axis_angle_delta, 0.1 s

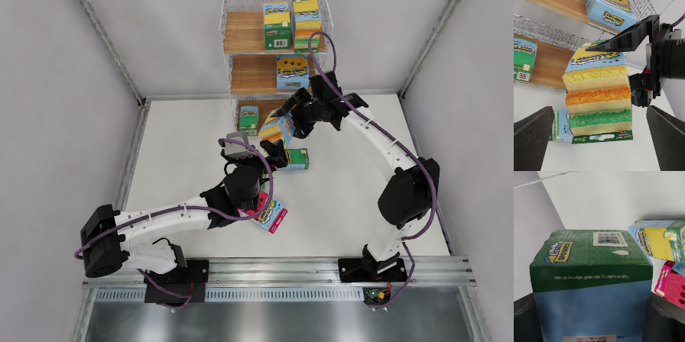R 397 -36 253, 48 55 -68, -41 -54 -73, 63. L 276 18 309, 99 -15 0, -13 -87 48, 85. Camera -158 15 939, 49 3 -87, 0 -100 -4

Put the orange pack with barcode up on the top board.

right position: 0.2 2.0 4.1; rotation: 0.68 -0.70 0.23 8.6; gripper: 2.3
left position: 0.0 0.0 0.0; rotation: -0.99 0.14 -0.01 0.1; gripper: 8.6
